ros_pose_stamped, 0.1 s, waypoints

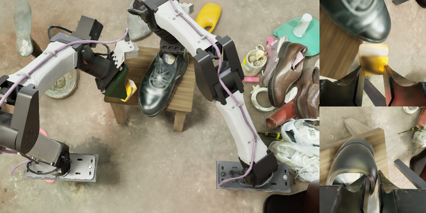R 360 -61 331, 13 -44 -89, -27 -88 40, 13. L 216 109 374, -9 -71 -70, -81 -36 47, 30. Camera -115 -15 1292, 30 2 -95, 5 -100 0
right_pose: {position: {x: 0.3601, y: -0.0609, z: 0.3312}, orientation: {x: 0.964, y: -0.120, z: 0.095, w: 0.218}}
right_gripper: {position: 0.0129}
left_pose: {position: {x: 0.2162, y: 0.1088, z: 0.3739}, orientation: {x: 0.813, y: -0.433, z: 0.140, w: 0.363}}
left_gripper: {position: 0.0297}

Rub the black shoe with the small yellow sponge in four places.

right_pose: {position: {x: 0.3751, y: -0.0401, z: 0.3412}, orientation: {x: 0.971, y: -0.110, z: 0.120, w: 0.177}}
right_gripper: {position: 0.0000}
left_pose: {position: {x: 0.2242, y: 0.1092, z: 0.3639}, orientation: {x: 0.831, y: -0.285, z: 0.117, w: 0.462}}
left_gripper: {position: 0.0179}
